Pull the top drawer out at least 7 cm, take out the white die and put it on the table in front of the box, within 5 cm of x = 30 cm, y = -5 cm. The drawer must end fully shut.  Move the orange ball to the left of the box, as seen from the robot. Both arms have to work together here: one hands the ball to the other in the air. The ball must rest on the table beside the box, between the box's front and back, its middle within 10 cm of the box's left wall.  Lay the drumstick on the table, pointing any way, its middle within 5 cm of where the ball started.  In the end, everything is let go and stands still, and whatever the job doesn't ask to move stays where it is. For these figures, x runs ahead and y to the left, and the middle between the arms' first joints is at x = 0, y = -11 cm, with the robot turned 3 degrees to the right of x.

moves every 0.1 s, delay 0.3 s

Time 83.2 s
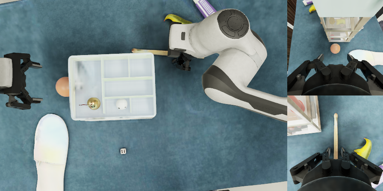C585 R523748308473596503507499600040e619649229 L425719281546589502504499400085e443593194

L497503504
L497503504
R499499499 L497503503
R499499499 L497503503
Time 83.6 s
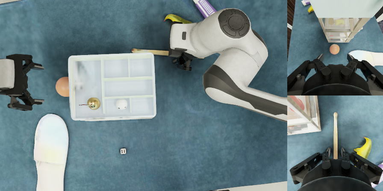C585 R524748308474596503507499600040e620649228 L426720280546589501504499400085e443593194

R499499499 L498503503
R499499499 L499503503
R499499499 L499502503
R499499499 L500501503
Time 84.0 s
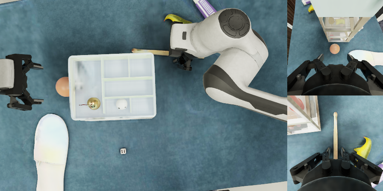C585 R524748308474597503507499600040e620649228 L426720280546589501504499400085e444593194

L500500503
hold
hold
hold
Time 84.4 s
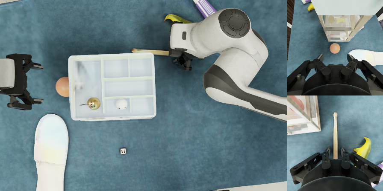C585 R524747309474596503507499600040e620649228 L425721281545589501504499400085e444593195

hold
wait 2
R500499500500500499460
R500499500500500499460
R500500500500500499462
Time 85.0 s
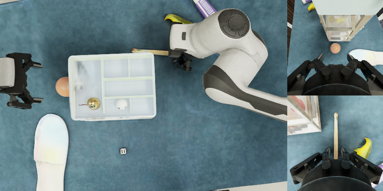C585 R524747308474596503507499600040e620649228 L425721281545589501504499400085e444594195

R501500499499501499478
R501501499499501499486
R501501499499501499486
R501501499499501499486
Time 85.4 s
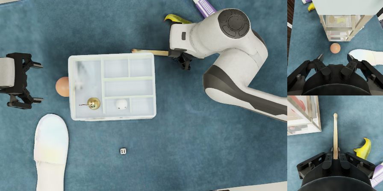C585 R524747308474596503506499600014e620649228 L425721281545589501504499400085e444594195

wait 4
R504486499
R508472499
R521467499
R533465498
R543470496
